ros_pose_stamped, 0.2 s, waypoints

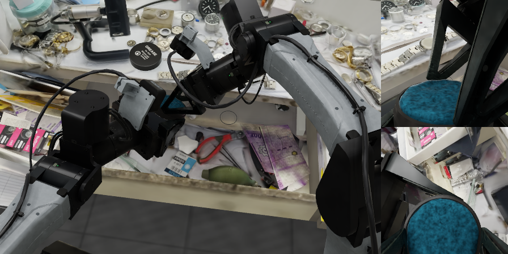R 306 85 235, -16 79 -59, 85 -19 -49, 64. L 292 102 213, 78 -55 -31, -58 -82 1, 68. Camera -121 0 779, 56 7 -82, 14 -99 1
right_pose: {position: {x: 0.3060, y: 0.0854, z: 0.2354}, orientation: {x: -0.755, y: -0.476, z: -0.158, w: 0.422}}
right_gripper: {position: 0.0635}
left_pose: {position: {x: 0.2924, y: 0.1023, z: 0.2131}, orientation: {x: 0.771, y: -0.243, z: 0.561, w: 0.180}}
left_gripper: {position: 0.0676}

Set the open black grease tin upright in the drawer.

right_pose: {position: {x: 0.3069, y: 0.0844, z: 0.2344}, orientation: {x: -0.759, y: -0.474, z: -0.158, w: 0.418}}
right_gripper: {position: 0.0555}
left_gripper: {position: 0.0980}
